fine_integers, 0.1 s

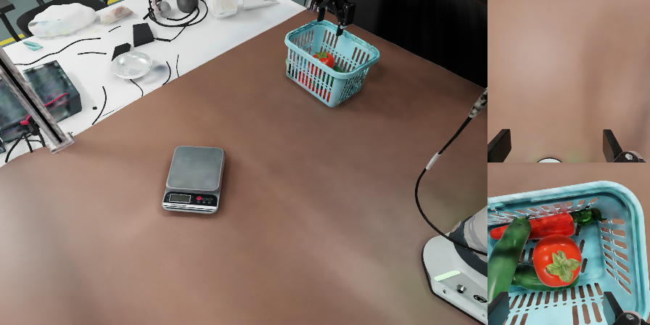R 658 -814 193, 0 -2 -100, 98 -22 1, 88. L 504 547 469, -9 -4 -100, 19 -98 2, 88. Camera 149 -3 739, 44 -39 -81, -67 -75 -1
65764,-81446,19296,24337,19553,-202,8840,50354,54750,46859,30959,2948,-1388,8835

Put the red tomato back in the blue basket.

65237,-80695,21117,24509,19758,-55,8840,50351,54749,46860,30960,2948,-1389,8840
